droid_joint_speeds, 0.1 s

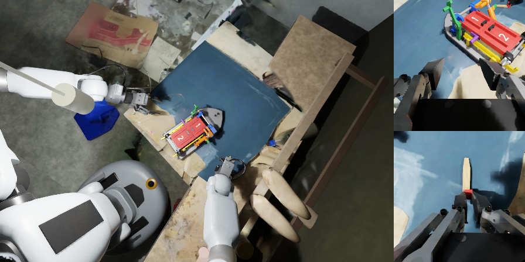R joints 37 70 -120 82 126 -19 15, 562 -170 23, 31 3 -95, 49 -86 13, 12. L joints -17 -8 84 -108 -63 3 11, 462 260 140, 55 -54 -64, -71 -71 -2, 59. Camera 463 -40 1087, 8 11 -99, 81 -59 0

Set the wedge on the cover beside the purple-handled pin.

[0.41, -0.10, 0.04, 0.34, 0.12, -0.15, 0.09, 1.00, 0.00, 0.00, 0.00, 0.00, 0.00, 0.00, 0.00, 0.39]
